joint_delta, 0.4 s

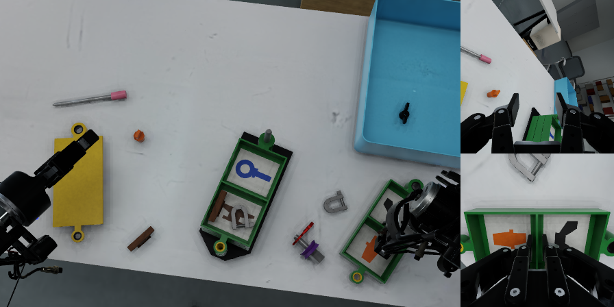R joints 83 -35 -40 82 80 -32 -15, 318 -288 21, 0 1 -100, 87 -49 0, 17. L joints 3 63 -58 -110 -131 -2 7, 382 262 196, 81 -46 -37, 9 -52 85, 52. Camera 174 -2 1019, 25 3 -97, 11 -99 0

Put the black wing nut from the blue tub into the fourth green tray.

R534472500540505476502502 L500500500500500500500501
